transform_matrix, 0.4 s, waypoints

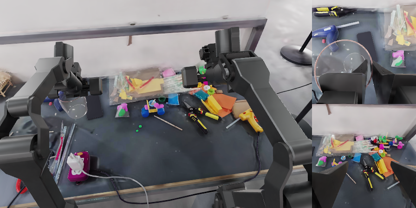R 356 -225 270, 75 1 -66, 3 -100 2, 86. L 451 220 148, 47 -1 -88, -2 -100 0, 4. Camera -132 3 699, 66 -9 -74, -13 -99 0
right matrix: 0.660 0.025 0.751 0.356 0.029 -1.000 0.008 -0.225 0.751 0.017 -0.660 0.270; gripper: 0.086
left matrix: 0.882 -0.021 0.471 0.451 -0.017 -1.000 -0.012 0.220 0.471 0.002 -0.882 0.148; gripper: 0.004

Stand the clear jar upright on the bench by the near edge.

right matrix: 0.660 0.026 0.751 0.356 0.030 -1.000 0.008 -0.225 0.751 0.017 -0.660 0.270
left matrix: 0.790 -0.447 0.420 0.371 -0.393 -0.894 -0.214 0.041 0.471 0.004 -0.882 0.128; gripper: 0.000
